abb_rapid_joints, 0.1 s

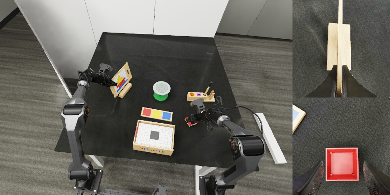R joints 10 95 -53 15 26 -30, 373 -252 78, 40 19 -90, 43 -90 0, 57. L joints 10 125 -107 -34 53 43, 548 276 152, 45 -41 -79, -44 -88 21, 4. Camera -137 33 999, 57 2 -82, 6 -100 2
T_ROB_R: MoveAbsJ [10.5,94.9,-53.1,14.8,25.7,-30.5], vmax, fine, tool0;
T_ROB_R: g_MoveTo 56.6;
T_ROB_L: MoveAbsJ [9.8,124.9,-107.3,-34.5,53.5,43.5], vmax, fine, tool0;
T_ROB_L: g_MoveTo 3.9;

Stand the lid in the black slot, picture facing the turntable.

T_ROB_R: MoveAbsJ [10.4,97.5,-50.8,18.1,20.9,-34.3], vmax, fine, tool0;
T_ROB_R: g_MoveTo 76.4;
T_ROB_L: MoveAbsJ [9.9,125.4,-105.3,-35.0,51.3,45.1], vmax, fine, tool0;
T_ROB_L: g_MoveTo 0.0;
